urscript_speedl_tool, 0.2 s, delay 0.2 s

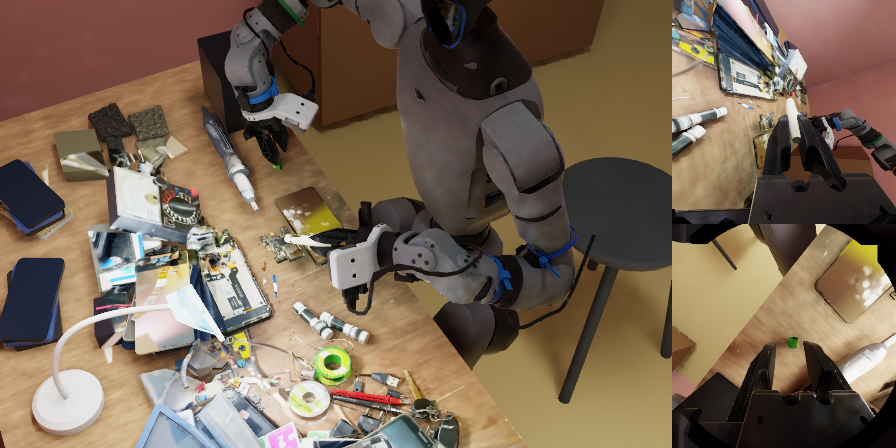R -90 952 1003, 26 96 -8, -34 1 -94, 31. L -21 851 722, -85 34 40, -10 -85 51, 8. Camera 983, 0 75 66, 100 -1 0

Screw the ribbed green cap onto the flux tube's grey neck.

speedl(in_tool([0.000, 0.000, 0.000, 0.00, 0.00, 0.00]), a=5) # right
rq_move(156) # right
speedl(in_tool([0.000, 0.000, 0.000, 0.00, 0.00, 0.00]), a=5) # left
rq_move(255) # left
